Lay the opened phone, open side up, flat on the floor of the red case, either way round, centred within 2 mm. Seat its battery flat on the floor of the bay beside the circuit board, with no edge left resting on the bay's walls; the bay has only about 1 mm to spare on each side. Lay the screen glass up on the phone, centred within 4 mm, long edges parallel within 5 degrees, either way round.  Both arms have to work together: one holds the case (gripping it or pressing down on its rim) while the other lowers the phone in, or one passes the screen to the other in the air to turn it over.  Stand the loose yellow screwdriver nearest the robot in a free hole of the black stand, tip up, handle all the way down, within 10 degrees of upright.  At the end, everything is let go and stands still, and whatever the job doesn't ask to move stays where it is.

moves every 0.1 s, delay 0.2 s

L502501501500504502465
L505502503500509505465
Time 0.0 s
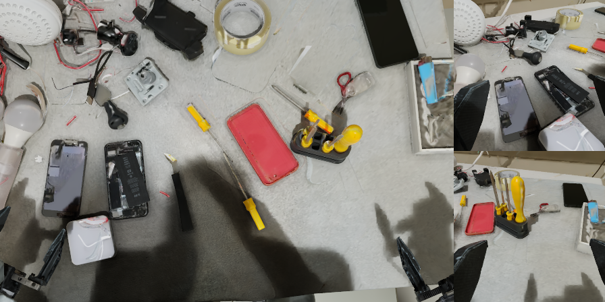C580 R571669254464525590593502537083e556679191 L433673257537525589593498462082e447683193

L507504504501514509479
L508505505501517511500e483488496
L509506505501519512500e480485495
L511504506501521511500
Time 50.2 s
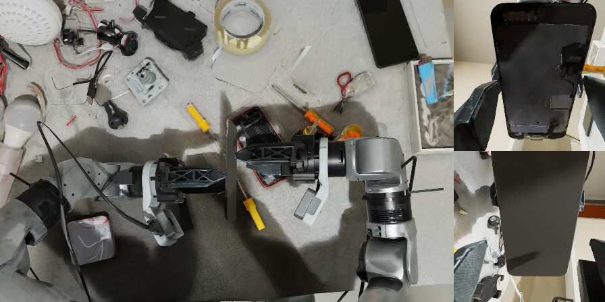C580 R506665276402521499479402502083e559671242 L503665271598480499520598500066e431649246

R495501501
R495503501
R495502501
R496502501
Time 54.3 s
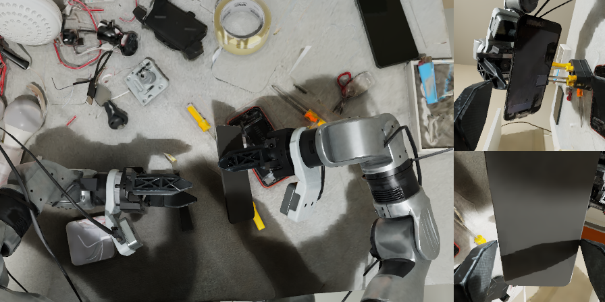C580 R505670276424565491437424482066e560657251 L488672266600502496498599489078e427643240

R507518507504494480490 L488511491492501513500
R505519507503494482490 L489511491492501514500
R506517508504495483490 L490511490491502514500
R506515509504496484490 L490510489491502515500
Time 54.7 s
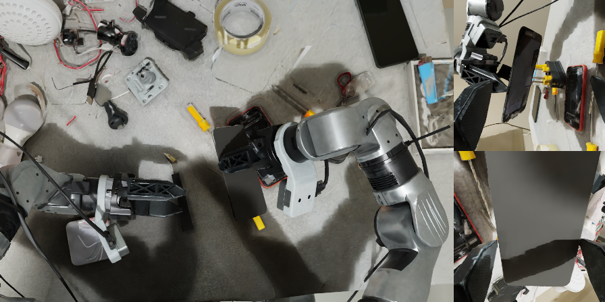C580 R506675277442581489424442472066e558649255 L485675263598518493481597482078e426640239

R506515510504496485490e488484509 L490511489490501515500
R505514511504496486490e486483509 L490511489490501515500
R507515511503497487490 L492511487490501515500
R507516511503497488490 L493509488491501514500
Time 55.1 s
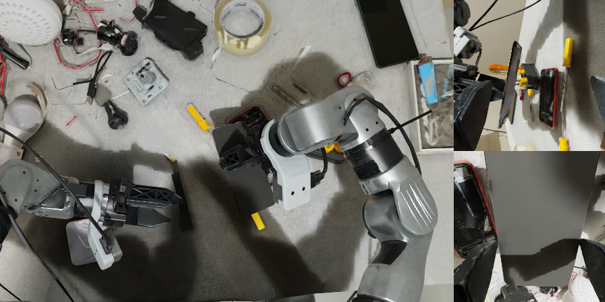C580 R507680280459591491417458464066e553646258 L482679260593534488464589474078e425638238

R505514511503497489490 L494508489491501512500
R505513512503497489490 L497506492493501507500
R507512513503498489490 L498503496496500503500
R507512513503497489490 L499501498
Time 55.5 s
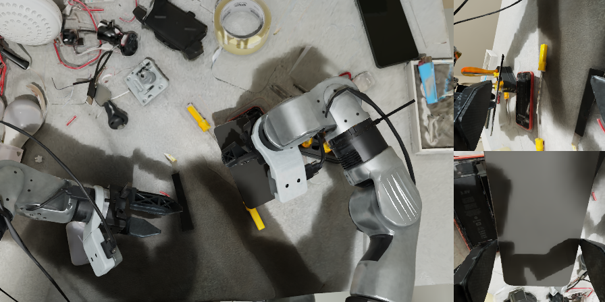C580 R509685283472596492413471459066e547644260 L480681257587547483451581468078e425635237

R507510513504498491490
R507511512503498491490
R508514510502498491490
R509514510502498491490
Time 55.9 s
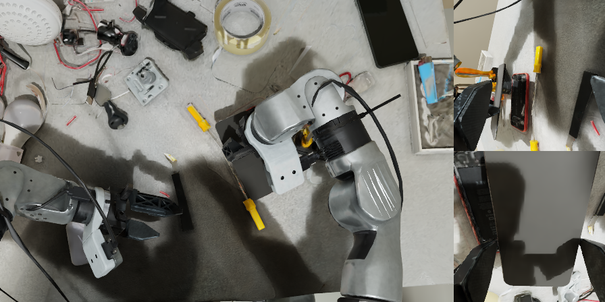C580 R510689286481598495413481455066e541642262 L480682256587547483450580467078e425635237

R510513509502499492490
R509510509502499492490
R508508509502499493490
R507507509503500493490
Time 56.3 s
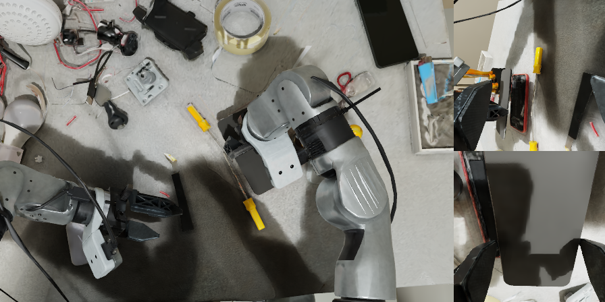C580 R511694288489599495413488452066e537639262 L480682256587547482450580466078e425635237

R508507509503500494490
R506505507502500495490
R507504507502500495490
R506503506502500496490
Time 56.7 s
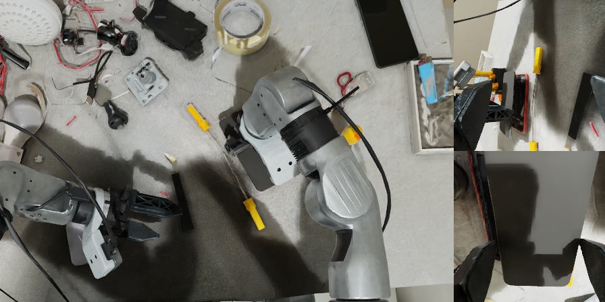C580 R512696290494600496414493450066e533639262 L480682256587547482450580466078e425635237

R506503506502501496490
R505503506502500496490e493495499
R505503506502500496490e493495499
R506503506502501497490
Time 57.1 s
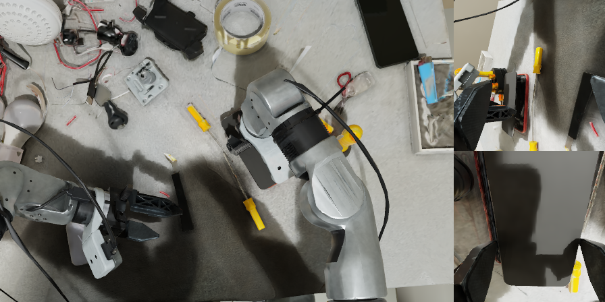C580 R513698291497600497414496449066e531639262 L480682256587547482450580466078e425635237

R506504504
R505502505
R505503504
R508504504501501497490
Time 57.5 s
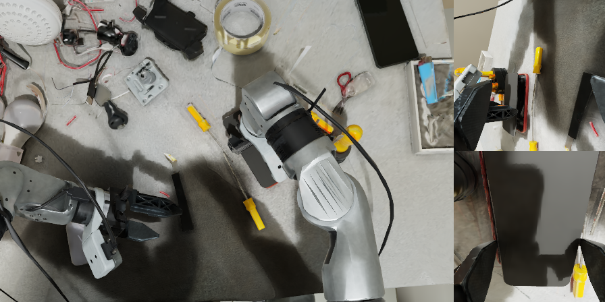C580 R513699291498600498414497449066e530638262 L479682256587547482450580466078e425635237

R508505504502500497490
R508505505502501497490
R506502504e498498500
R505500504
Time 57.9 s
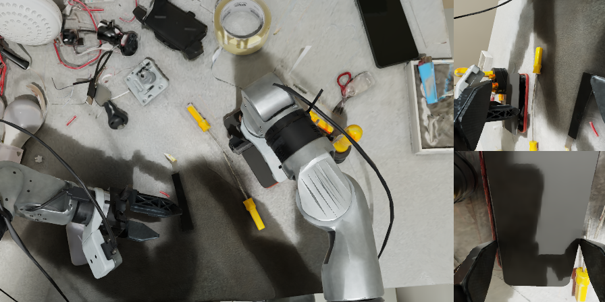C580 R515701292499600498414498448066e530639262 L479682256587547482450580466078e425635237

R504499503
R504498505
R504497505
R504496506502501498490
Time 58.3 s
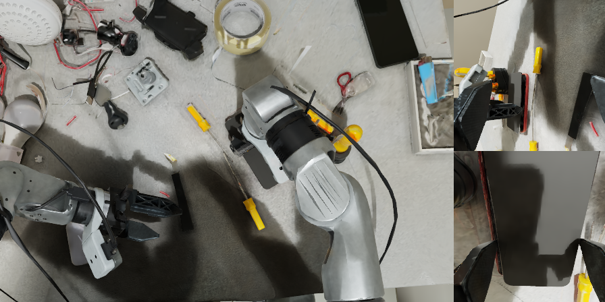C580 R514702291498600497414497448066e530639262 L479682256587547482450580466078e425635237

R503497504
R504498503
hold
hold
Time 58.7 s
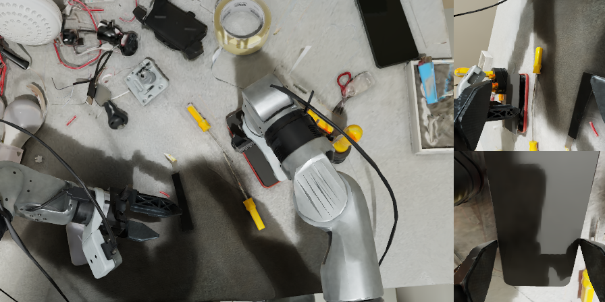C580 R515701292500600499414500449066e529639262 L479682256587547482450580466078e425635237

hold
hold
R499502500
R499504500
R500506500
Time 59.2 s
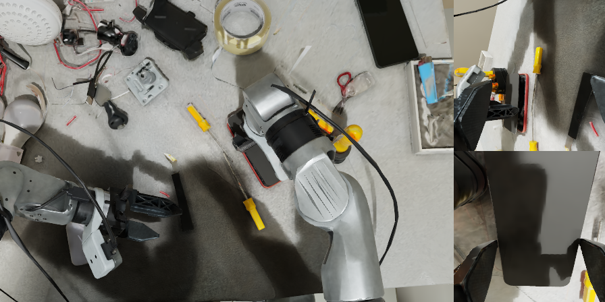C580 R515701292500600499414500449066e530639262 L479682256587547482450580466078e425635237

R502507500
R502508500500500498490
R501507500e492504499
R502507501
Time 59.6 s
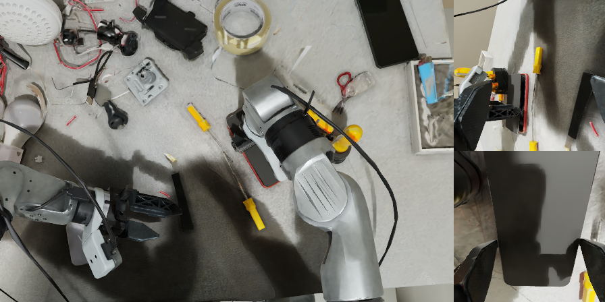C580 R515703292499600499414499449066e529640262 L479682256587547482450580466078e425635237

R503506501
R500504500
R501504500
R501504499
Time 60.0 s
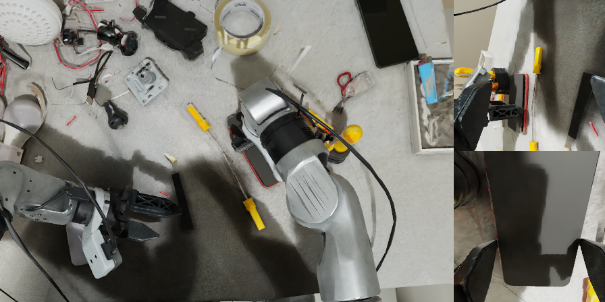C580 R515704293501600499414500449066e528640261 L479682256587547482450580466078e425635237

R501503499
R501502499
R501502499
hold
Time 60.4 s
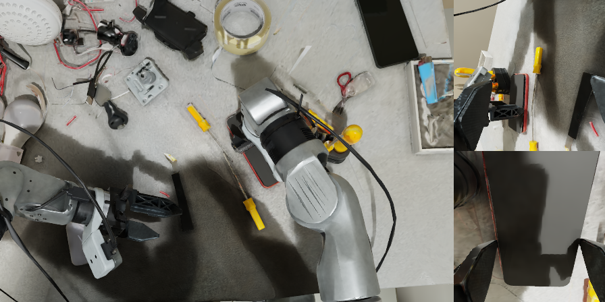C580 R515705292501600499414500449066e528641261 L479682256587547482450580466078e425635237

hold
hold
hold
R500500500499500500514 L500500500500500500460
R500500500499500500509 L500500500500500500460
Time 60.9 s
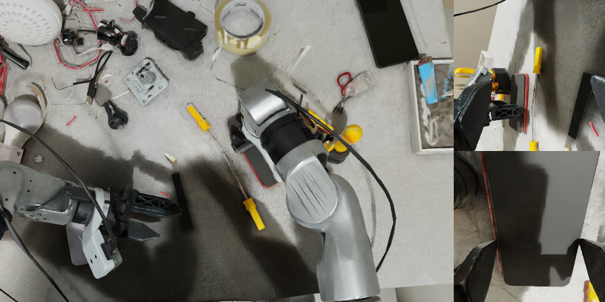C580 R515705292501600499414500449066e527641261 L479682256587547482450580466078e425635237

R503500502500501499505 L500500500500500500460
R504500503 L500500500500500500475
R503500502 L500500500500500500487
hold
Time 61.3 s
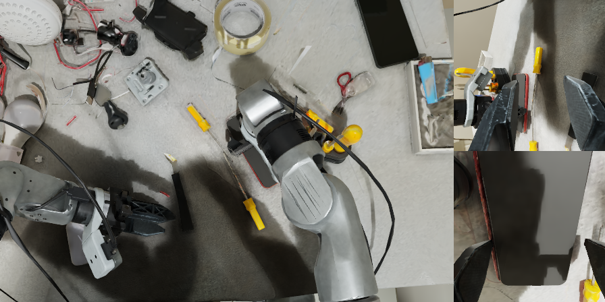C580 R515705292500600498414500449074e527641261 L479682256587547482450580466024e425635237

R498500498
R498500499
R498500499
R500494500
R502488501
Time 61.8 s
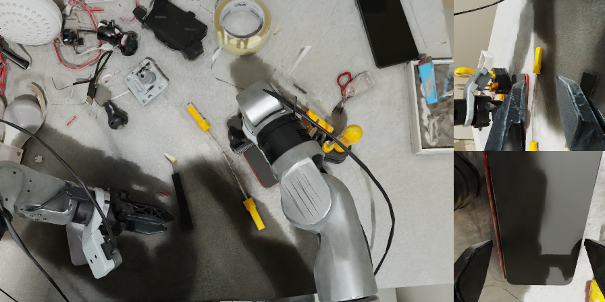C580 R515705292501600498414500450074e527641261 L479682256587547482450580466021e425635237

R501483501501499500500
R500482502
R499482501 L504502502498500503500
R499483502501499500500 L508503503497501505500
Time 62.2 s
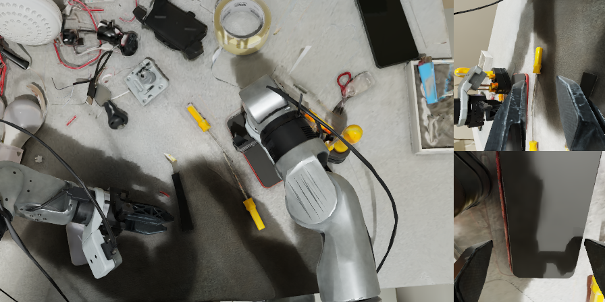C580 R517701293502600499414501450074e528639261 L479682256587547482450580466021e426635238

R501482503 L512504505496501506500
R502482503502500500500 L512505504496500507500
R504481503 L512504504496500507500
R503483503 L511504503496500506500
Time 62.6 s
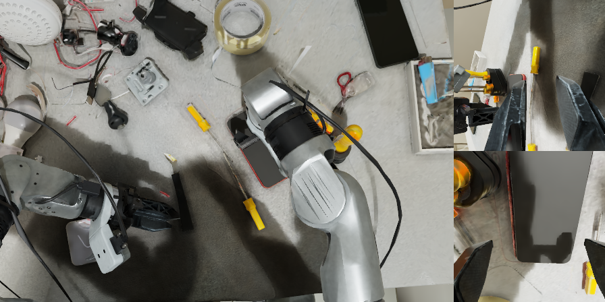C580 R518696294503600500414503449074e529635262 L482683258583552480444575465021e427634240

R501484503502499500500 L511504503495501506500
R505484504 L511505504496501506500
R505483504502500499500 L511505505496501506500
R504482504502499500500 L511505505496500507500
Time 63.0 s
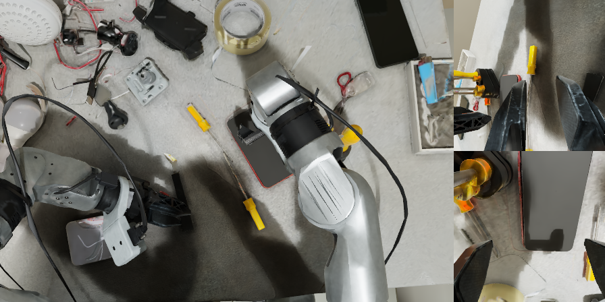C580 R520691295504600502414504450074e530631262 L486684259578557475438569462021e430633244

R507482506503500498500 L511505506496500507500
R507484505503500499500e499485497 L510504506497500506500
R507485505503500498500 L510504505497500506500
R506486504 L510504506497500507500
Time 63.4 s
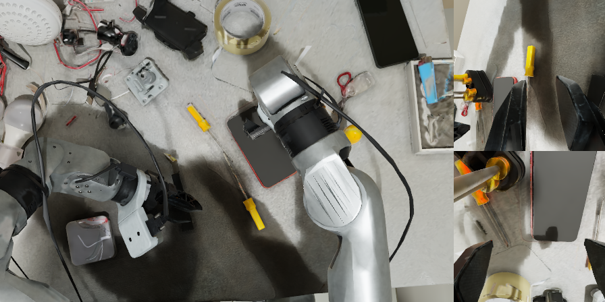C580 R522685296506600505414507450074e531628261 L490685260573562471432562460021e434632249

R508486505502500499500 L511505506496500507500
R510484508504500498500 L511505506496500507500
R509484508504500498500 L511505507497500507500
R509485507503500498500 L510504507498500506500
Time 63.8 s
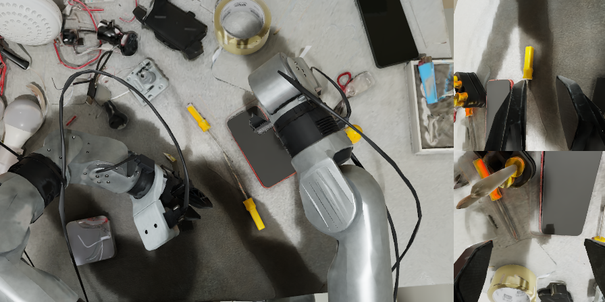C580 R524680298506600506414508449074e530624260 L494687261568566467427554458021e439631253

R510485508504500498500 L510505507498500506500
R511485509505500498500 L509505507498500506500
R511485509505500498500 L510505507498501506500e512505508
R512485509504500497500 L510505508498501507500e512506507
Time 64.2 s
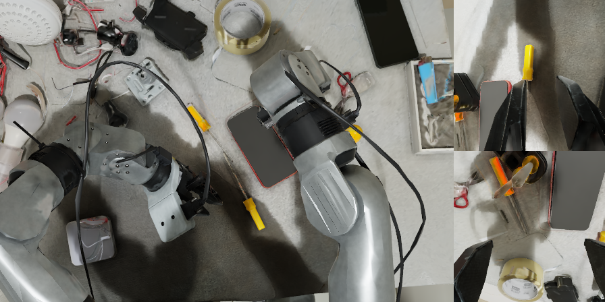C580 R527676299508599509414511450074e531622260 L497689262562569463423547457021e444631256

R512485509504500497500 L512504508498500506500
R512485510505500497500 L512502508498500505500
R512486510505500498500 L510504507498500505500
R514487511505500498500 L511505507498500506500
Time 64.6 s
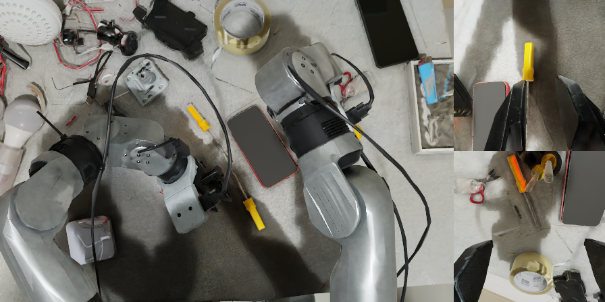C580 R530673301510599512415514450074e531621259 L500691264556572460419539457021e449633259

R515487511505500497500 L511506507498500506500
R514487511506500497500 L510505507498500506500
R511489508505501498500 L505503506499500503500
R510491508505501498500 L505503506499500503500
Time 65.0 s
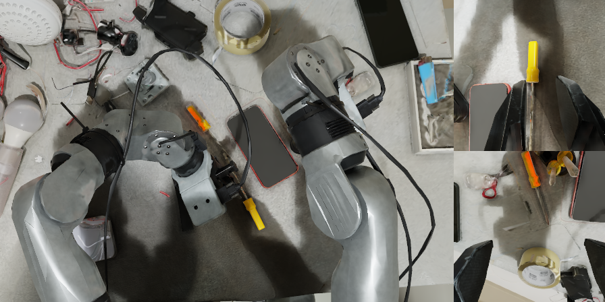C580 R534670304512598516415518450074e532620259 L504693265550574456416532457021e453634261

R510493508504500497500 L505504505499500503500
R512493509505500497500 L507504505499500503500
R512493509505500497500 L506504506499500503500
R511494508504500498500 L506503505
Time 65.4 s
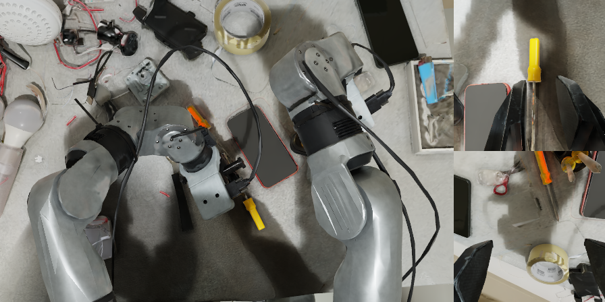C580 R536668306513597519415521451074e533619259 L505695266547575454414527457021e457637262

R508495506503500498500 L506502505500500502500
R508495506503500498500 L504502504
R509496505503501499500 L504502504500500502500
R509497506503501499500 L503502504
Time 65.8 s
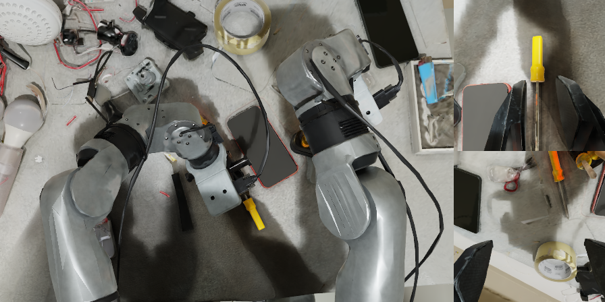C580 R538668308515596522416524451074e534619259 L507696267545575452413525457021e459638263

R509498505503501498500 L504502504
R507498505502500498500 L503503504501500501500
R507498505 L503502503501500502500
R507498505502500498500 L503502503
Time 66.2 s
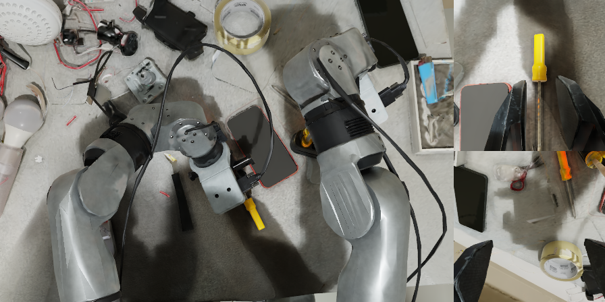C580 R540667309516596524416526452074e535619259 L508697267544576451413523457021e461640263

R507498505503500498500 L502502503
R507499505503500498500 L503503504
R505500504 L502503503500500501500
R504500504 L502503503
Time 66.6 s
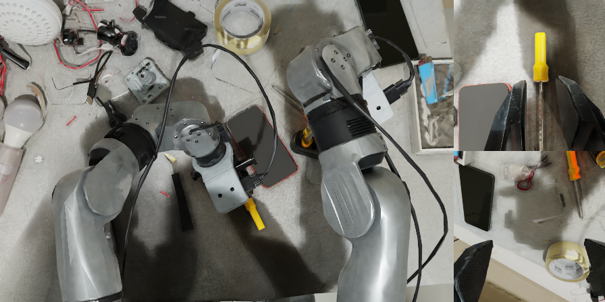C580 R543667310518595526416528453074e535620259 L508698267543576451412522457021e462641264

R506499504502500499500 L502502503
R507498505503500498500 L502502503
R506499504503500498500 L502501502
R502499502 L502500502
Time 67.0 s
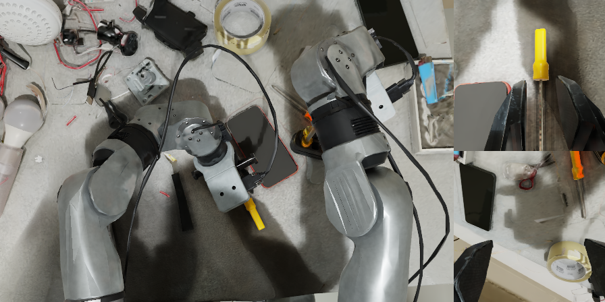C580 R544667311518595527417530453074e536620259 L508700268542576451412520456021e463642264

L502499502
L502499502
R501498501 L501498502
R501498501 L501498501
